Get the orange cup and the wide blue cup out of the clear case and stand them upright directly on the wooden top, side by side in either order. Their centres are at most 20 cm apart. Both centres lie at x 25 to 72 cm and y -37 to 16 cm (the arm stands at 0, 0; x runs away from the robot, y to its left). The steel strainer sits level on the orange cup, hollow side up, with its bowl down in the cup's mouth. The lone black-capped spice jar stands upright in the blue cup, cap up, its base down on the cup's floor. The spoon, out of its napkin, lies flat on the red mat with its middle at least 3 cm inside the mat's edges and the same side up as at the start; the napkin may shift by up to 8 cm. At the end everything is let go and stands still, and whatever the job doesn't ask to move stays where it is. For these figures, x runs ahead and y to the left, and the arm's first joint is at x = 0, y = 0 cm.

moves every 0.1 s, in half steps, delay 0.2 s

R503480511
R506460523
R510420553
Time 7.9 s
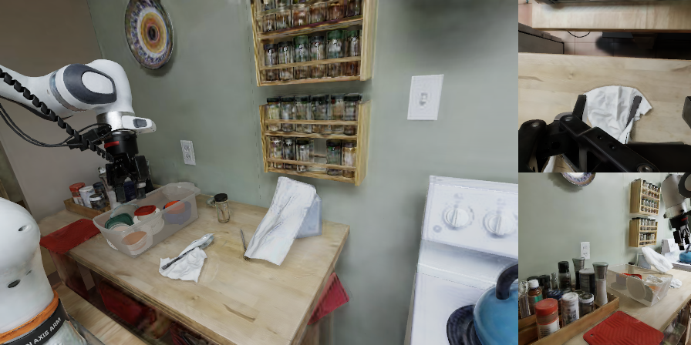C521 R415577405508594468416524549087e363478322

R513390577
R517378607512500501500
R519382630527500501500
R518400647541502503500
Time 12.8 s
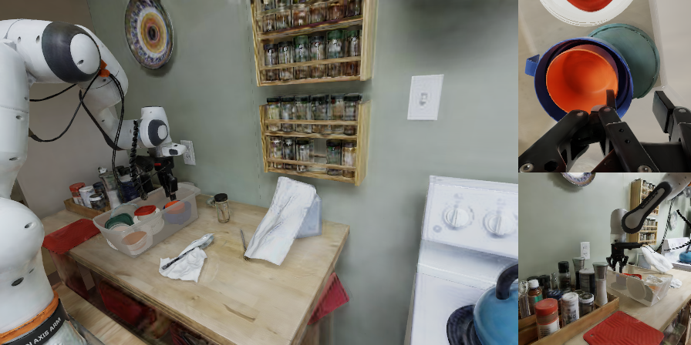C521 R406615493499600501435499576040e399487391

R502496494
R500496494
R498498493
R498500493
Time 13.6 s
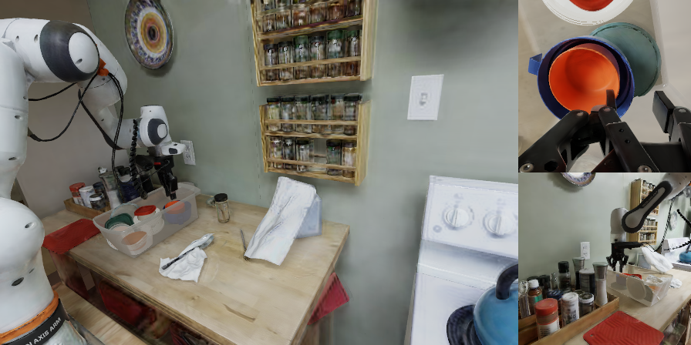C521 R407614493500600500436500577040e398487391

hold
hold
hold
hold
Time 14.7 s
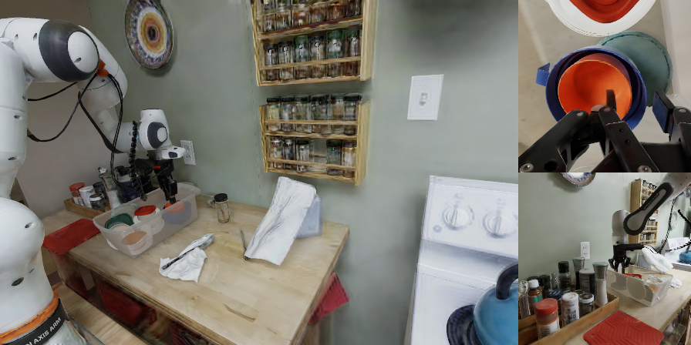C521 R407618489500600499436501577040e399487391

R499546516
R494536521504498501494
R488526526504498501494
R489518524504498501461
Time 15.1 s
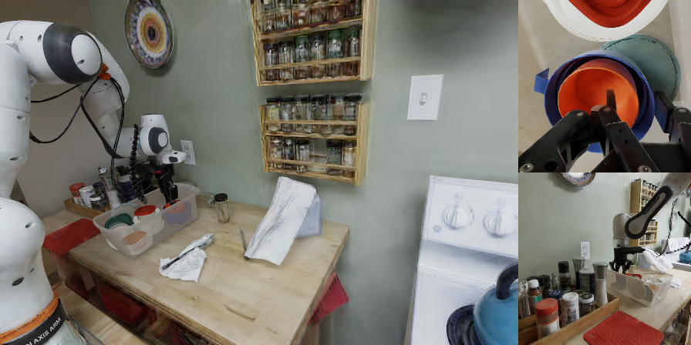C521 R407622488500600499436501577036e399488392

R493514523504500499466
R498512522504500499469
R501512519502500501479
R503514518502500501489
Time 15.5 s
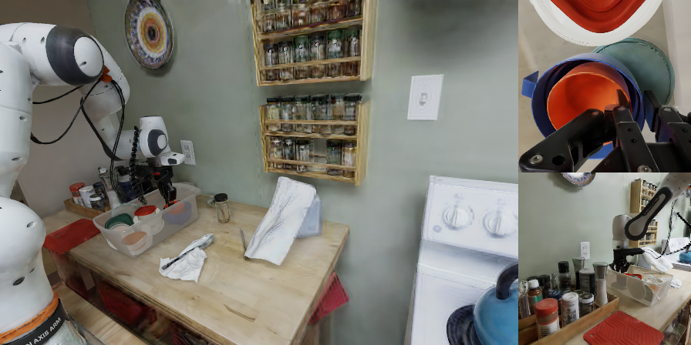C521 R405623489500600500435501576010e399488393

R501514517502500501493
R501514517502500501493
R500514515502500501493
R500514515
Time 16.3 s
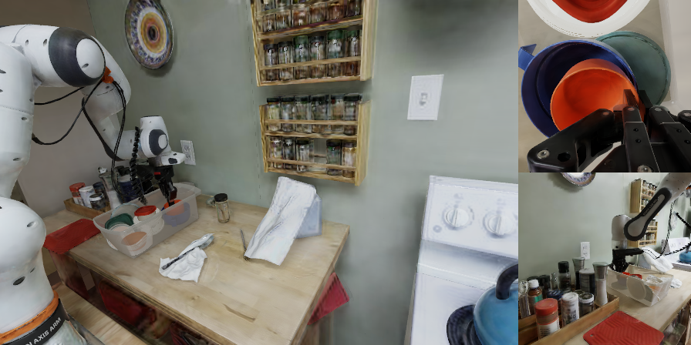C521 R406623491501600500436500577007e399489393

R489464503
R487418502
R486374498
R486340490
R487322482
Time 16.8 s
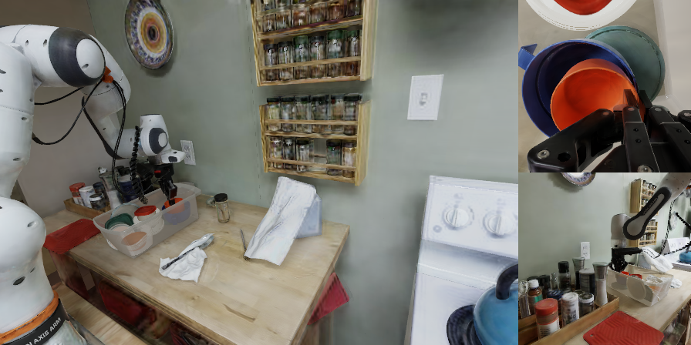C521 R406618494501600502436500577007e398488392

R486346475
R487380471496496505493
R488428469496496505493
R487462471496494507493
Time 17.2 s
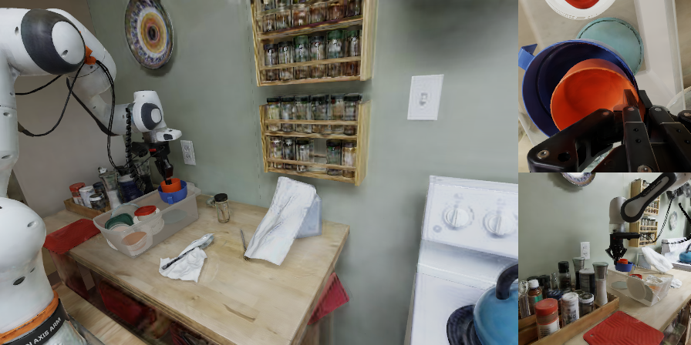C521 R406597495503600502437500578007e395483385

R489480474496494507493
R488484476496496507493
R488484476496496505493
R488482476496496505493
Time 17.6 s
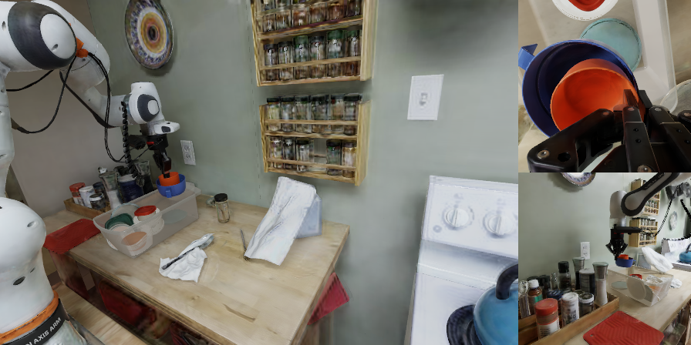C521 R406594494502600502437500577007e394481383

R490482478496496505493
R492484483
R498488487
R498494491
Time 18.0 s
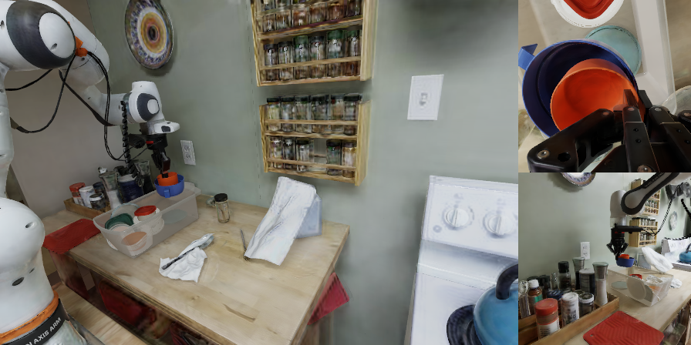C521 R404593492500600500435500576007e393481382

R499500496
hold
hold
hold
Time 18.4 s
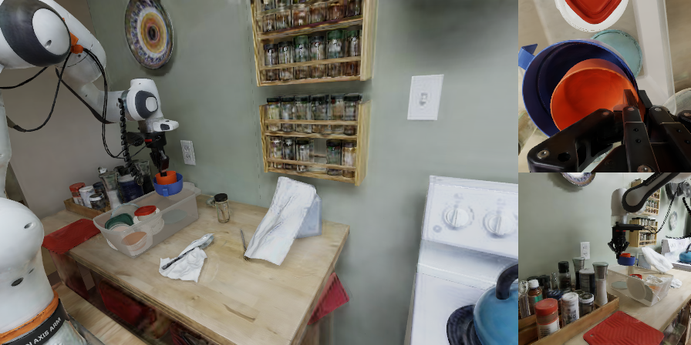C521 R404592491500600500435500576007e393480380

R501502504
R501502504
R501502504
R501502504
R501502504
R501502504
R517504486
R531506465
R559508425499500498493
R581508392
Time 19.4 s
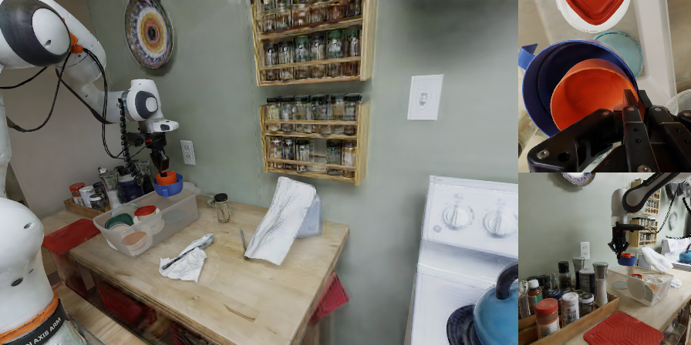C521 R405593490499600499435500576007e393480379

R597506368
R603502353500500494493
R603502346500498494493
R599502345500498494493
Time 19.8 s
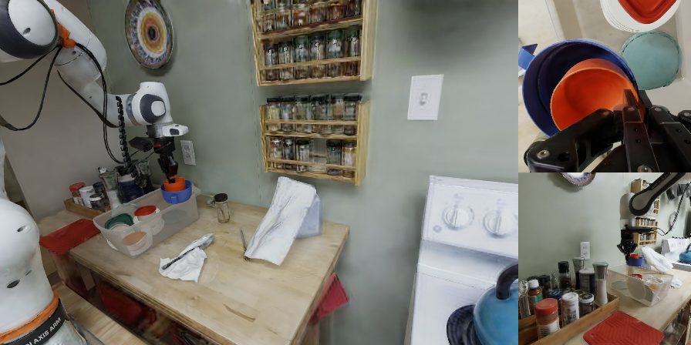C521 R422596472500600497436503577007e392476371

R596504349502498494493
R595504351
R595504352502498494493
R594504354
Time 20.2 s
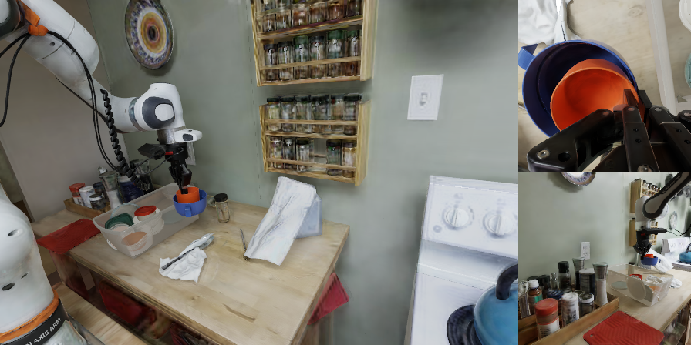C521 R438597449502600495436505577007e388474360

R595504357500496494493
R597504357500496494493
R601504359498496491493
R603506359498496491493
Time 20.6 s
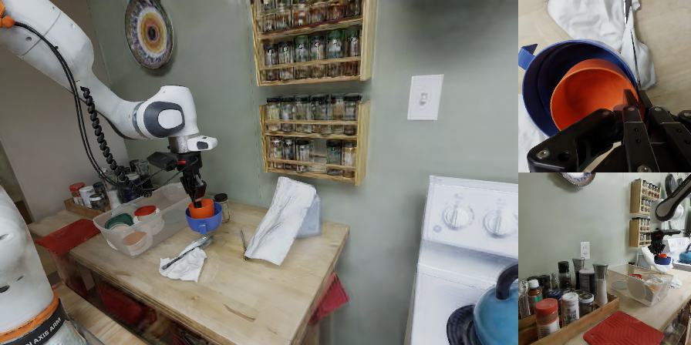C521 R451599430502600495437505577007e386472353

R603506359498494491493
R605506360496494493493
R605506362496494493493
R606506364496494493493
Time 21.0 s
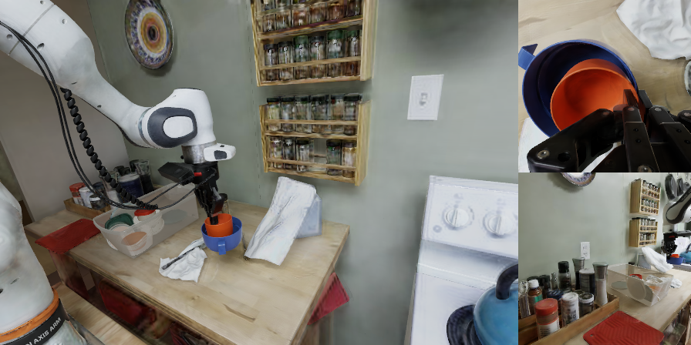C521 R469601406504600493437508577007e386472348

R601520373496494493493
R597536382496494493493
R572576417495494494493
R550612448495494496493
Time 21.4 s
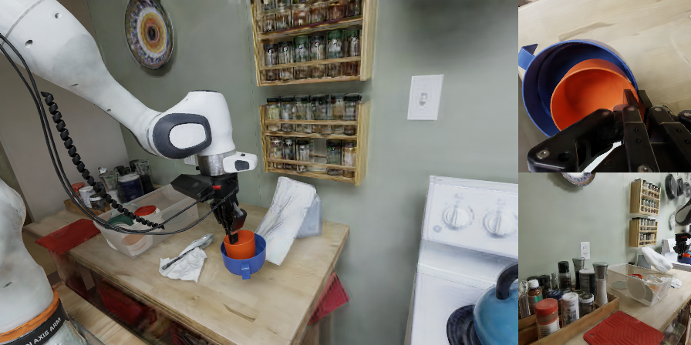C521 R482602388506600493437509577007e390472348

R529618479495494496493
R518614495496494499493
R515586498496496499493
R515562498
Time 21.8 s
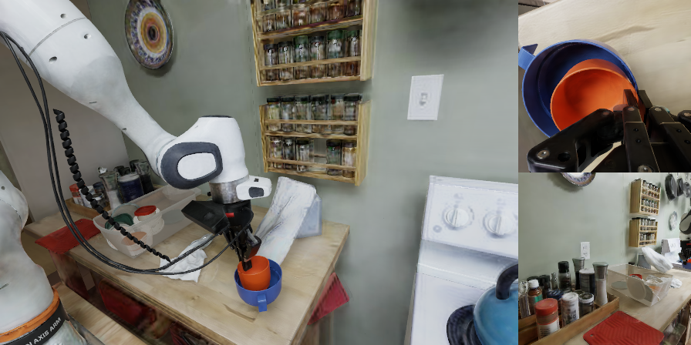C521 R486617382507599493437510577007e399474352

R517542499
R519532499
R519520499
R519512499
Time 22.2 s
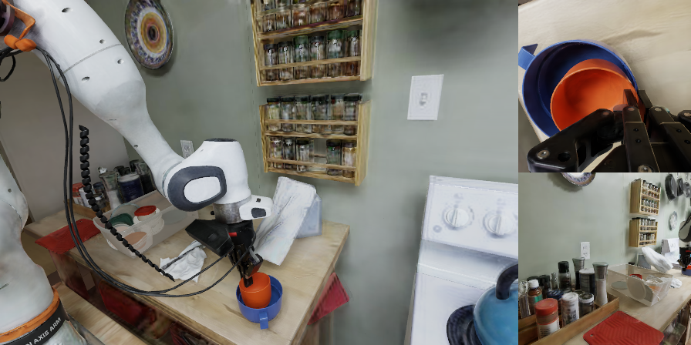C521 R485626382506600492436510576007e407476357

R519506499
R517506499
R515506498497498497527
R511506499499500498527
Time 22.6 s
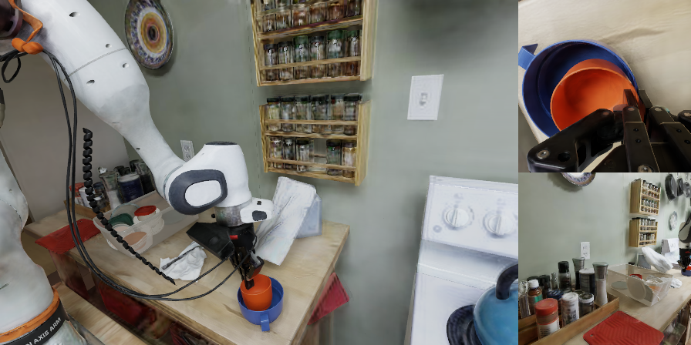C521 R487627382507599492436510576007e408477358

R504506499498500499526
R499502502500500500516
R499498504500500500507
R499494504
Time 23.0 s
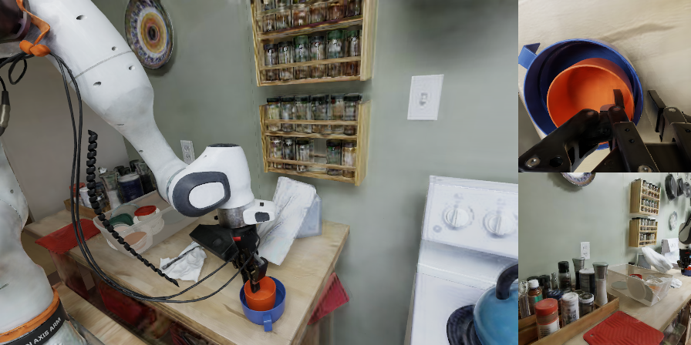C521 R488628381508599491436512576034e410477358

R497494503
R495494503
R495494503
R495494503
R496494501
R496494501
R496496499
R494496498
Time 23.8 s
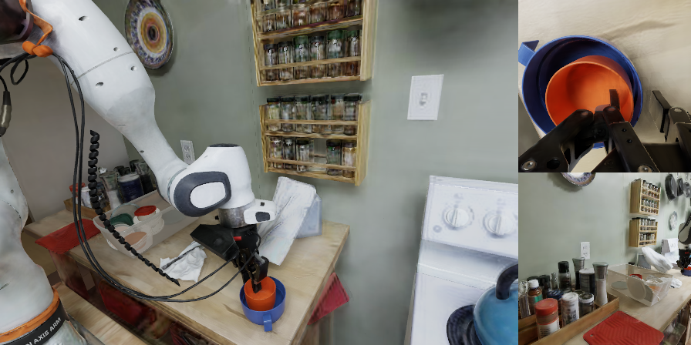C521 R488628382508599491436512576034e410477359

R494498498
R493500496
R493500496
R495500496
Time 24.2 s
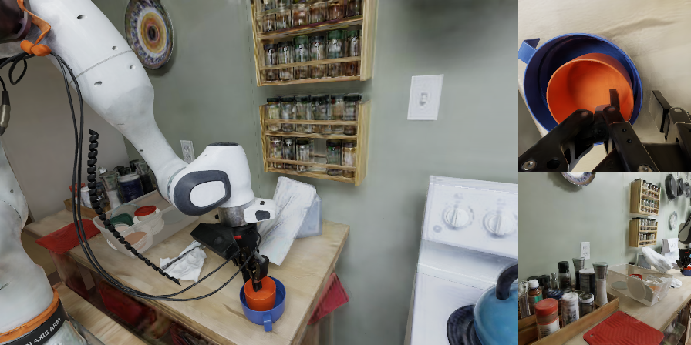C521 R488627382508599492436512576034e410477358

hold
hold
hold
hold
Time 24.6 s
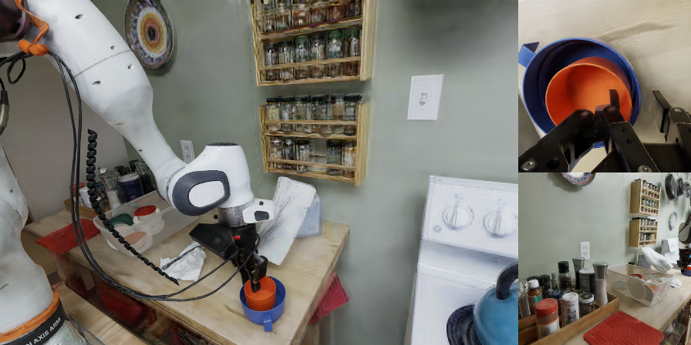C521 R488627381508599491436512576034e408477358

hold
R500478500
R500452500
R502428499500500500540
R507410498501500498540
R509428498502524499540
R509452496505546497540
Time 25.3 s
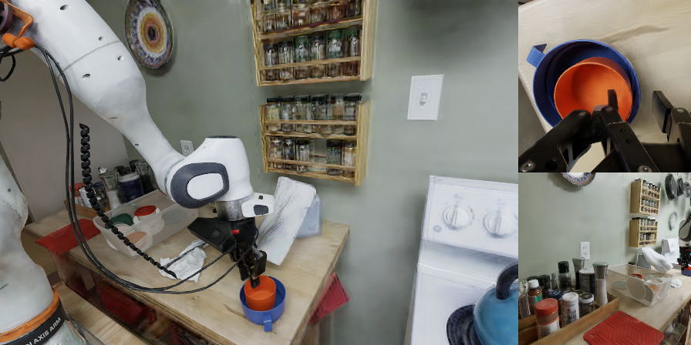C521 R488619381507599491437512577051e403475354

R510478493507574498532
R515496492508590500522
R520504489510602501513
R525504486510606501500
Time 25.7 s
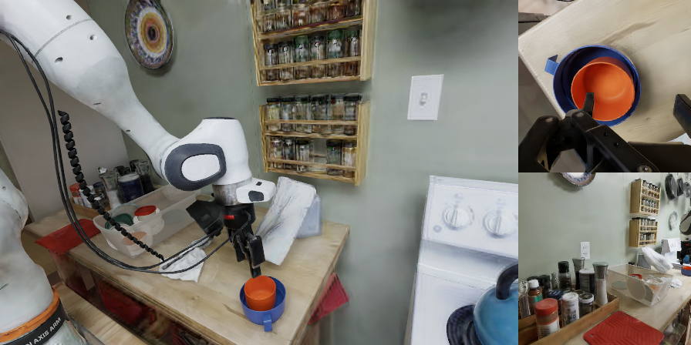C521 R487614379506599492462510592084e399474351

R528508483510608501500
R530510484508610500500
R530512484508610500500
R532514484508610500500
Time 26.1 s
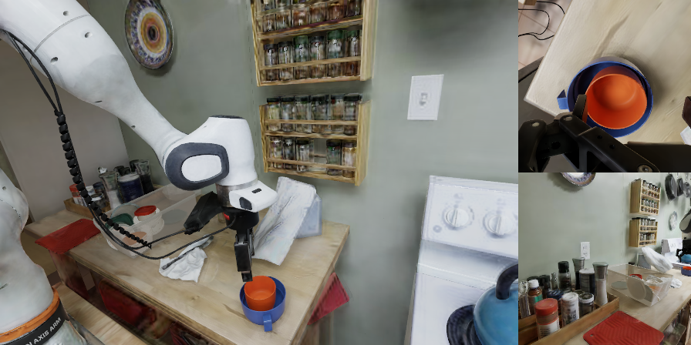C521 R489613377503600495516504599087e399474351

R529514487508598502500
R526516489508588502500
R526520491506562502500
R523524494504542501500
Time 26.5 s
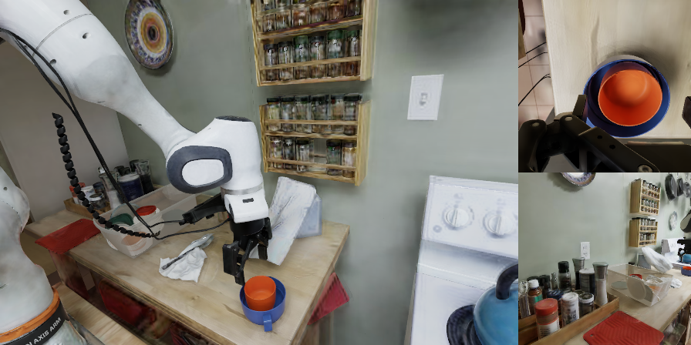C521 R490613374501600499563500578087e400474351

R522522496502524501500
R523518498500514500500
R525516501501508498500
R525514501
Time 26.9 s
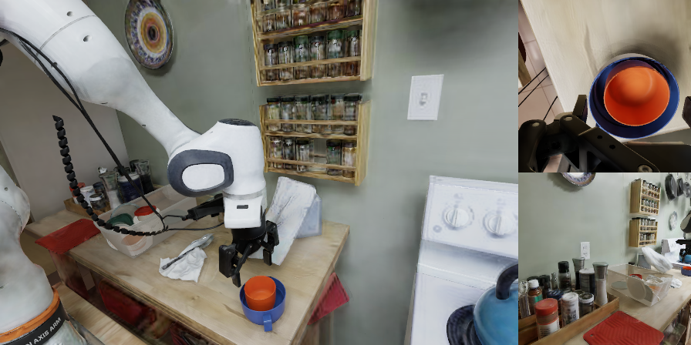C521 R490615373500600500575500566087e402474351

R523512500
R523512500
R521512500
R514510502
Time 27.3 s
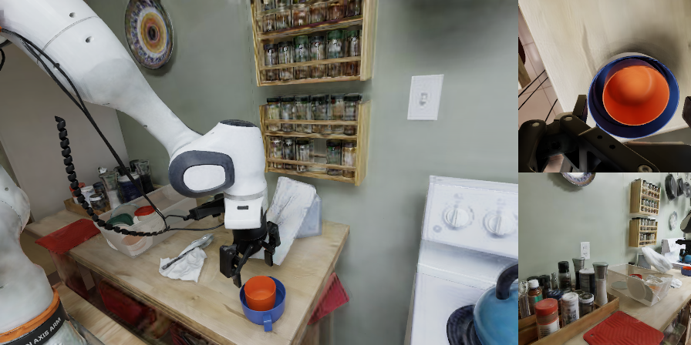C521 R491615373500600500576500565087e403475352

R508506502
R503502503
hold
R498496501
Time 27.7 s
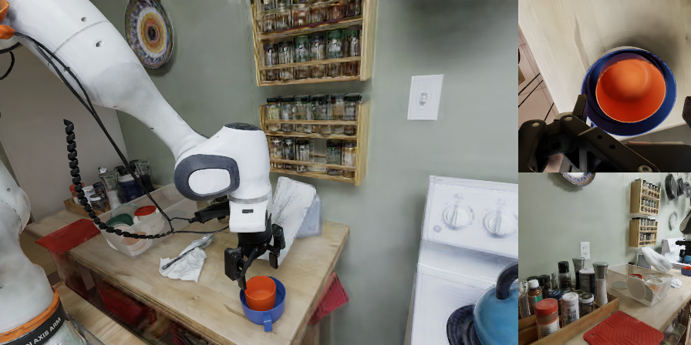C521 R493617373501600500577500564087e405475353

R496496501
R496496499
R496496499
R496496499
R496496499
R496496499
R496496499
R495512496
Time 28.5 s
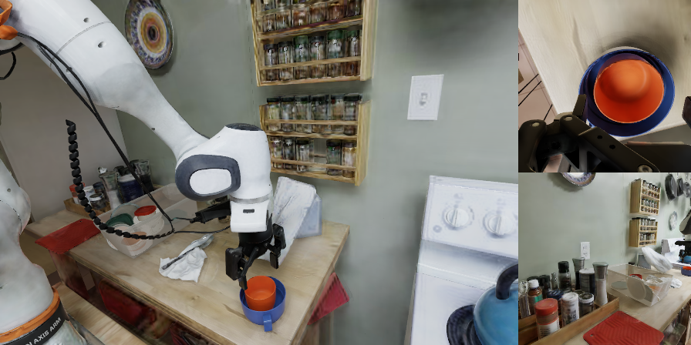C521 R493617374501600500576500565087e405475353

R492528493
R492540493
R493548494
R499548496
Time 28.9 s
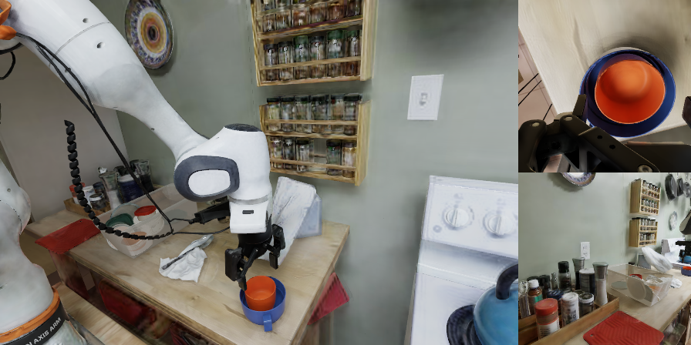C521 R493618373501600501576499565087e406475353

R501548496
R502536499
R504526499
R504518499498500501460
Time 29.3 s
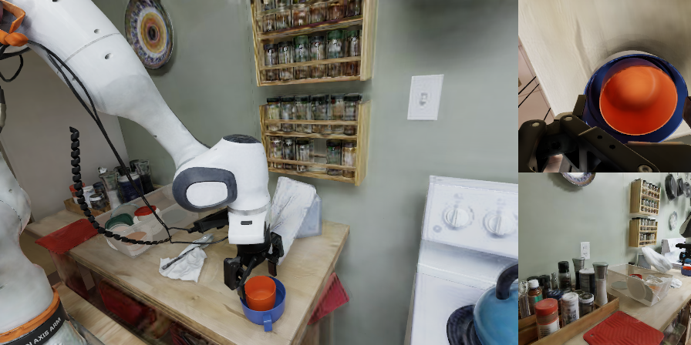C521 R492623373501600501576499565087e408476355

R504512499498500501460
R504510499498500499460
R504510499498500499460
R504510499498500499460
